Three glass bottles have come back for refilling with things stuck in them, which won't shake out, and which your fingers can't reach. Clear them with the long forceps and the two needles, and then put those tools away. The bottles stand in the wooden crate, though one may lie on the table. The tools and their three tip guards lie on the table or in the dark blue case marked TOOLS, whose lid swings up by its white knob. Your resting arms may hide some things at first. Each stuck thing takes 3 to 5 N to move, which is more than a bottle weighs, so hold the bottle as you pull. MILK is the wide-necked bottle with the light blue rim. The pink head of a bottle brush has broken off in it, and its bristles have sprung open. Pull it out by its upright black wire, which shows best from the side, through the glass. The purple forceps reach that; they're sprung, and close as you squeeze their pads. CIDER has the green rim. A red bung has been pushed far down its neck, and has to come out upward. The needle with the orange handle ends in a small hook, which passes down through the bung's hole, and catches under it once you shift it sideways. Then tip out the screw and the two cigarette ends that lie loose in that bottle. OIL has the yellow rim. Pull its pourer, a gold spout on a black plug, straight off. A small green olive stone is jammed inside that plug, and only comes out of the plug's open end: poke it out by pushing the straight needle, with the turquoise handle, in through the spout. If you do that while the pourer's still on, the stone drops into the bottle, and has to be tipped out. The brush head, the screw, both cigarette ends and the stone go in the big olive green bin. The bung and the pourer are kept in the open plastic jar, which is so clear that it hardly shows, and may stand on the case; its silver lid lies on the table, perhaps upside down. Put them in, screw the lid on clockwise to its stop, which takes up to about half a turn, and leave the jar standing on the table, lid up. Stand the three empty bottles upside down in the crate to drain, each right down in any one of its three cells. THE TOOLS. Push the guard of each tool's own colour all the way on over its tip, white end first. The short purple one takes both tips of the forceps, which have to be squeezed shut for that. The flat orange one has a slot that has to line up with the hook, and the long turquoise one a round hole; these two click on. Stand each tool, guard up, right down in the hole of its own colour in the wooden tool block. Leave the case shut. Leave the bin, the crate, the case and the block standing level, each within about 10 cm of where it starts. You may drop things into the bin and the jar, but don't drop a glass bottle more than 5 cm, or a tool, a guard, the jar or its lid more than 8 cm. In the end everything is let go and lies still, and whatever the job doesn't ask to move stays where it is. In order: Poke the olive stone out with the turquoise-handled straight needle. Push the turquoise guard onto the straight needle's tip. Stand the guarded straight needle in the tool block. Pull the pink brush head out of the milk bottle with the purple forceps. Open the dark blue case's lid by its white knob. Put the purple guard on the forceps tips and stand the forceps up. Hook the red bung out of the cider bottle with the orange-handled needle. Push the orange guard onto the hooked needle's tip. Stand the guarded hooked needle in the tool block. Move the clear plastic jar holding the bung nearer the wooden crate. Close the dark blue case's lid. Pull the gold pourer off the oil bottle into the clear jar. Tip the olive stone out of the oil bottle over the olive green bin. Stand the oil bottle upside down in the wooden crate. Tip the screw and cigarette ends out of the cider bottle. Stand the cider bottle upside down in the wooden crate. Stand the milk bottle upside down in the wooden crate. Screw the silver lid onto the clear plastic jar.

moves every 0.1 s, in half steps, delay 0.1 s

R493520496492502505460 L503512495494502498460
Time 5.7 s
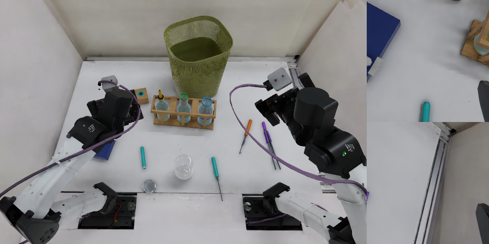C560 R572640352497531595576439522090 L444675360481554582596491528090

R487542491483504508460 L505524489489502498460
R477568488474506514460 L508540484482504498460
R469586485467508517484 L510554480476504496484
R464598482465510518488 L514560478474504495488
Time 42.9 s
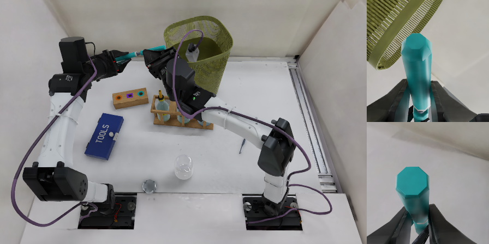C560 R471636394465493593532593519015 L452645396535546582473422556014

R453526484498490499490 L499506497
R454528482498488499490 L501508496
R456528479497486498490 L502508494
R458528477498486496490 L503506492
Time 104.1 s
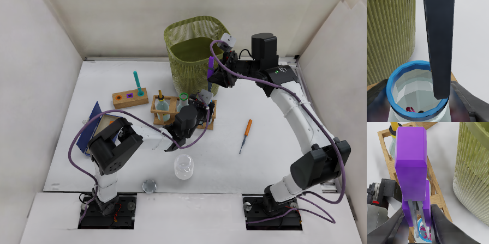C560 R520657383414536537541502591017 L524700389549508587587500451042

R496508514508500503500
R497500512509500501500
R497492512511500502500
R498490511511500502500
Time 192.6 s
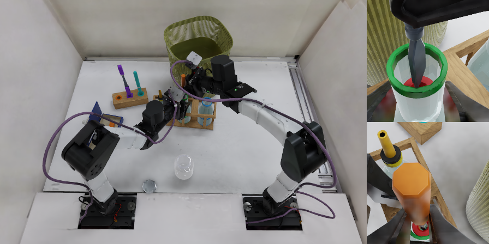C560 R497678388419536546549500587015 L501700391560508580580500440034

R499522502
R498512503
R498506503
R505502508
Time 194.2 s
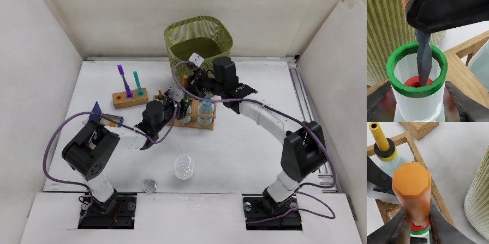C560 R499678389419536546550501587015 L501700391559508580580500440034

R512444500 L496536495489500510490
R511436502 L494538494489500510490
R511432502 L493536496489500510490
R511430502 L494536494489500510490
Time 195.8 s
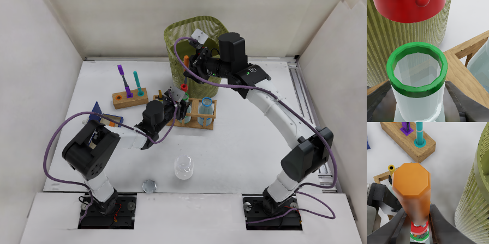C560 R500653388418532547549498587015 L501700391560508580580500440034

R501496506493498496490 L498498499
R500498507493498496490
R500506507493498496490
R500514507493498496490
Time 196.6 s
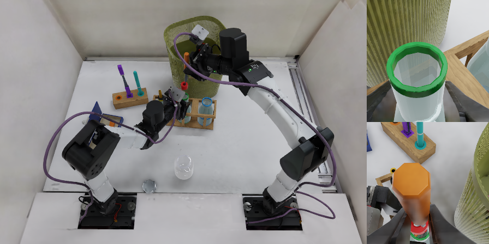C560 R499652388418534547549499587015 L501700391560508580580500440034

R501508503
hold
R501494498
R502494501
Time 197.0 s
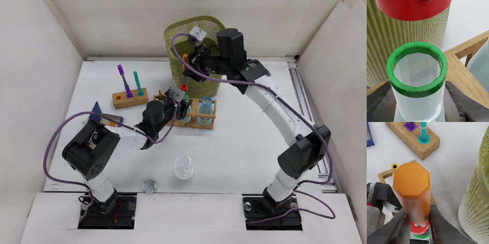C560 R499653388418536545548501588015 L501700391560508580580500440034

R502494501
R502496501
R503496502
R503496502
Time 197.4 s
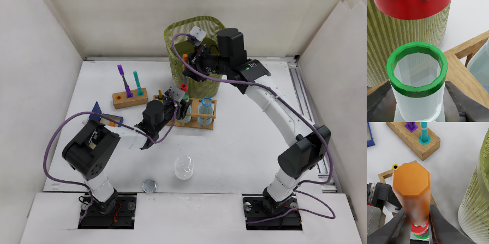C560 R499653388418536545548500588015 L501700391560508580580500440034

R502496501
hold
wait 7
L497500498500500500520
L497500498500500500520
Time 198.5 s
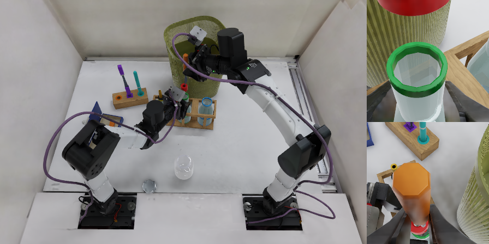C560 R499653388418536545548500588015 L501700391560508580580500440034

L498498499500500500518
L500484500505500496500
L502476501509500494500
L502476501509500494500
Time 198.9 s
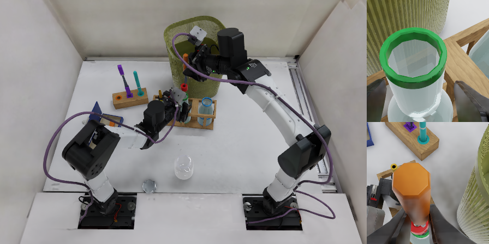C560 R499653388418536545548500588015 L501703390560513579580500440052

L502476501509500494500
L501478503509500494500
L499482502506500494500
L500488500
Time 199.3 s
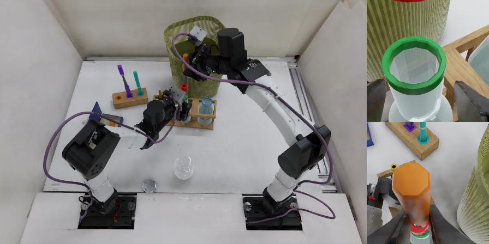C560 R499653388418536545548500588015 L501700391560508580580500440052

L499496497
hold
L499502497
hold
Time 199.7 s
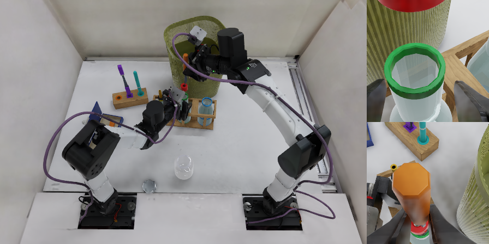C560 R499653388418535545548500588015 L501700391560508580580500440052

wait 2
R504500493501502498490 L496500495
R510502485505502496490 L493500493
R514504471506502494490 L485498483499500502500
R519512460507500493490 L480492475
R516520446505498492490 L468486460496500502500
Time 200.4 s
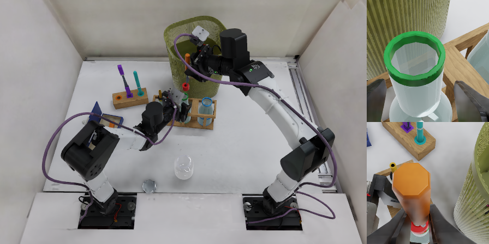C560 R502651386419535548550497587015 L500701389560508580580500440052

R511526436504496491490 L461488451495498504500
R507532426501496491490 L446500448488496507482
R505534422498494492490 L435514450482494510482
R507538419498496492490 L422532459474490514486
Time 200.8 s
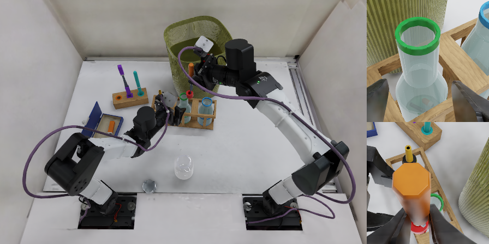C560 R504652374419535547548494588015 L493696381559508580580500440036

R507540419497496493490 L410542466469486515500
R504538443495498492490 L435546475471490515500
R503538444494496494490 L434554476470490514500
R502540442494498494490 L430560476466488516500
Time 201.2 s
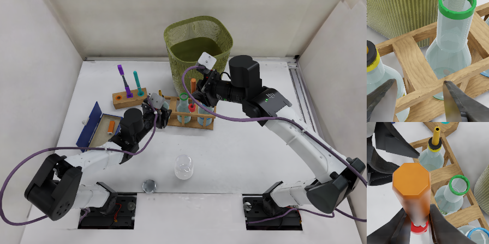C560 R505652363418534545545492589015 L481695377553515583584500446035

R502550449491498492490 L438558479468490513500
R504546436492496495490 L430550479468488513500
R505540434492498495490 L429550478466488511500
R504548443490498493490 L438552481467490510500
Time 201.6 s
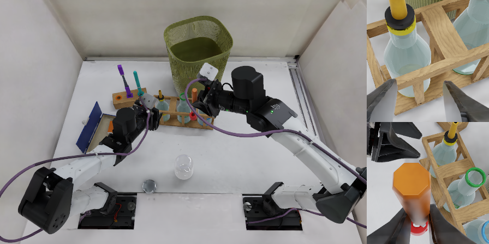C560 R507655353417535544543491590015 L470699376545526585589499454035

R504546436490496493490 L432548484467486510500
R505548434489496495490 L429546488468486508500
R505554444488498492490 L440538490471488508500
R504552436487496494490 L434532495474486507500
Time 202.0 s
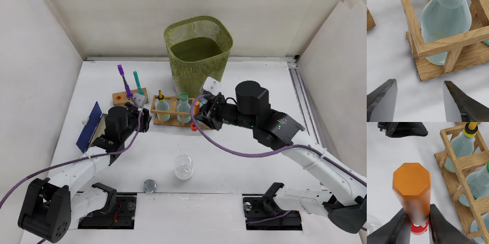C560 R508657342415534540539492592015 L457704375534538586593497464035

R505550434487496494490 L436526496473488509500
R503554444487496491490 L445516500478490507500
R504554438488494492490 L436514506478488507500
R505554437488494492490 L435518505476488508500
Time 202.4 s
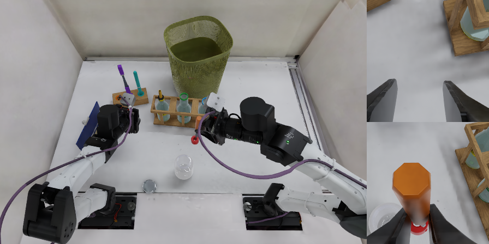C560 R508657332412531536536493593015 L447708374525547584596497473035

R504558446488496490490 L445518505477490506500
R505554441487496491490 L437526505473488509500
R508554443487496491490 L438532500468490508500
R506560454488498490490 L448526499472494506500
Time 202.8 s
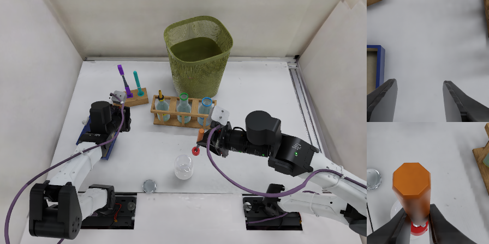C560 R510660321409530530530495595015 L435712375515558580599498483035

R508560451488496490490 L441528500472490506500
R506556454489498488490 L447526497473494504500
R505558460489498488490 L455524499476494504500
R502556463490498486490 L455522499476494504500
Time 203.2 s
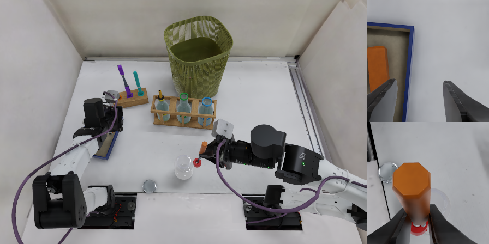C560 R511661313408528525526497597015 L426716374507566575600499491035

R505556474490500486490 L465518499479498503500
R502554475492500487490 L468514501482498502500
R503554478493500486490 L471512500483498501500
R501550484493500486490 L483508501486500500500
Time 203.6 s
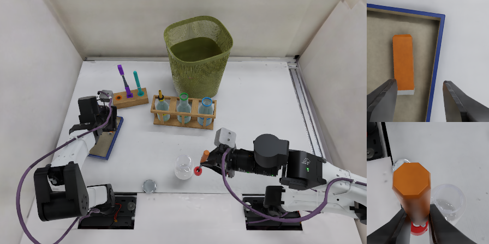C560 R512663309407528523524498597015 L421718374504571571600500494035

R499548490493502486490 L486508503488500500500
R498550492493502486490 L486506503488500500500
R499552487494500484490 L484508502488500500500
R498548484494498484490 L482506502488500500500
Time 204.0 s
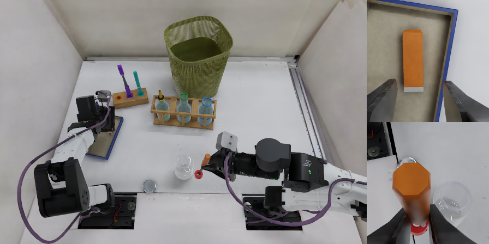C560 R512664307407528522523499597015 L419719374502573568600500496035

R500546486494498487490 L483506504488500500500
R499548490495500485490 L488504504490500501500
R499548494495502485490 L495502504491502499500
R497544498495502485490 L498500503493502500500
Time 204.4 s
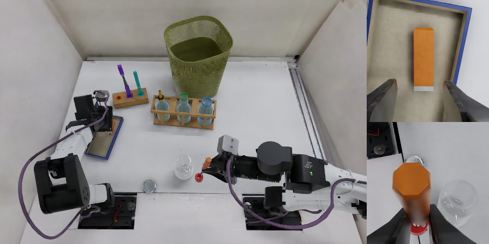C560 R513664305406527521521500598015 L417720374501575567600501497035

R496544499495502485490 L498500503493502500500
R496544499495502485490 L498500503494502498500
R494544501495502485490 L498500503494502498500
R496542499495502485490
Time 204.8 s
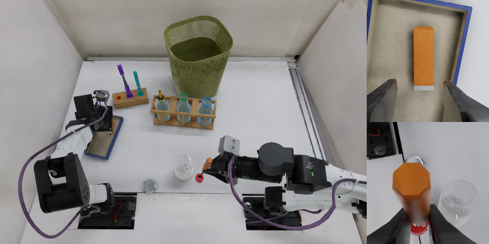C560 R513665305406528521522500598015 L417720374501575566600501497035

R497532501496500488490
R500516500498500492490
hold
hold
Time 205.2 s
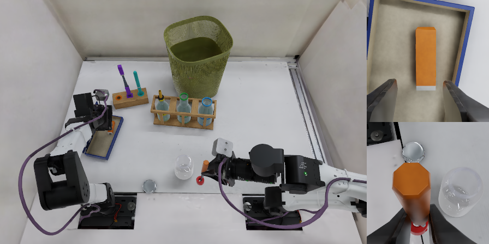C560 R513670305408534521522500597015 L416720374502577564600501497035

R500492500
R500492500
R500492500
R500492500
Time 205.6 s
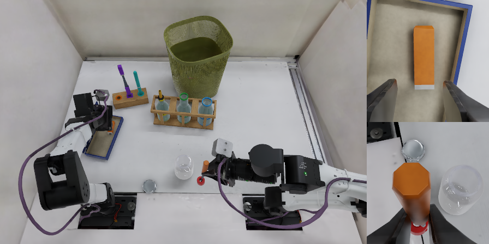C560 R513670305408534521522500597015 L417720374502577564600500496035

R500492500
R498492499
R498492499
R500492500
R500492500
R500492500
R498494499
R498496499
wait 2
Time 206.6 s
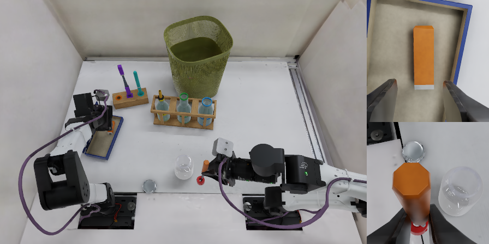C560 R513669305408534521522501597015 L417720374502577564600500496035

hold
R493500510
R489502521
R472506544
R455508562502500501490
R441506572
R433504573506492506490
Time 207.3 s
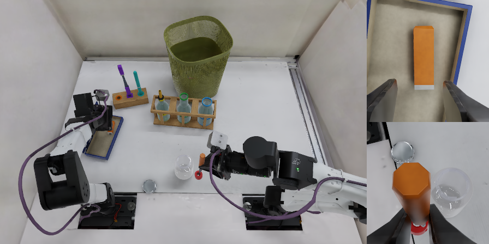C560 R509673313411538525527501596014 L417720374502577564600500496035

R436494566506490509490
R440486559508488513490
R452480540509488515490
R464484529507490514490
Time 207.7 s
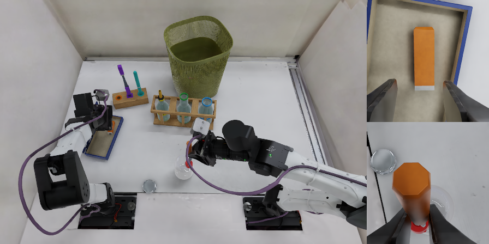C560 R500676324411539524527502596015 L417720374502577564600500496035

R477496514507492512490
R486508507506492509490
R494524506503494507490
R498546506499496504490
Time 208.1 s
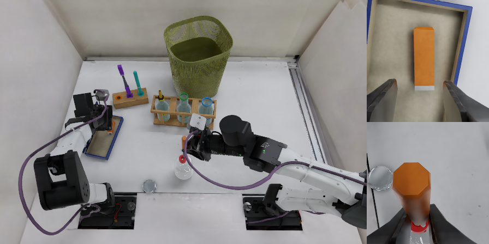C560 R497675325409534522524501597015 L417720374502577564600500496035

R508558510492496509490
R513556516486496515490
R519544522476496525490
R522528521470494535490
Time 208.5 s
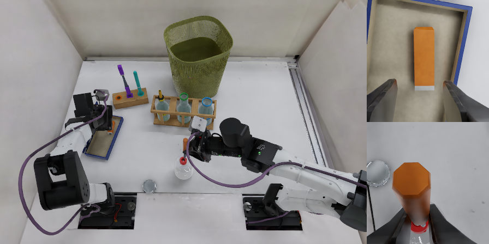C560 R500684329408534522526507596015 L417720374502577564600500496035

R524514518463492545490
R525504514460490548490
R521498509460488550490
R517500506461486549490
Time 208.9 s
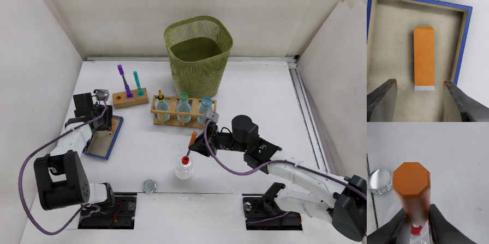C560 R505688336404517520525533591014 L417720374502577564600500496035

R518506502461484546490
R519506500463486543490
R518500498469488540490
R519498493476490537490
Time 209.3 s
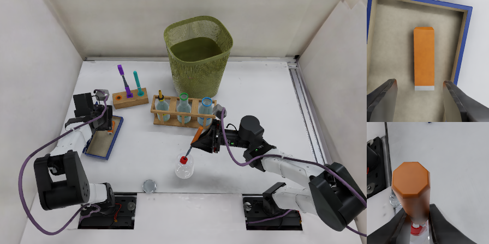C560 R507692339401503516515554583015 L417720374502577564600500496035

R519496493479490532490
R520498494481492529490
R517494492489494521490
R514492485496496514490
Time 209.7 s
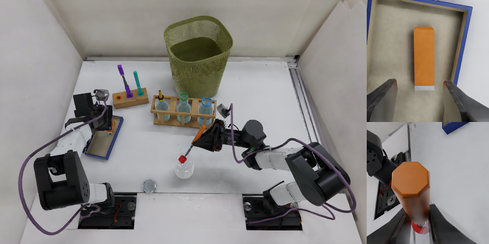C560 R508693341401493515507563577015 L417720374502577564600500496035

R513490484502496508490
R511496486
R512506489
R512512489
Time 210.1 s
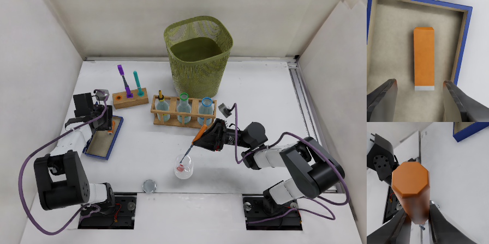C560 R508690339401489512503562578015 L417720374502577564600500496035

R510512492
R508508495
R503504499
hold
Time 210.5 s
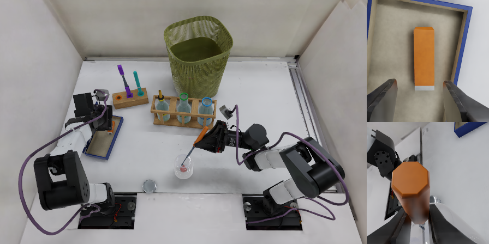C560 R509692339401490512503563578015 L417720374502577564600500496035

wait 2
L504502491492502502500
L508504481481502504500
L510504473472504506500
L514506464464504508500
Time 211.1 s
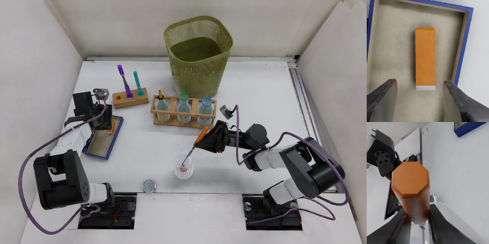C560 R510692339401490512503563578015 L416719374501578562600501497035

L519510455457508508500
L521512449452508507500
L517512452450508508500
L514514452448508507500
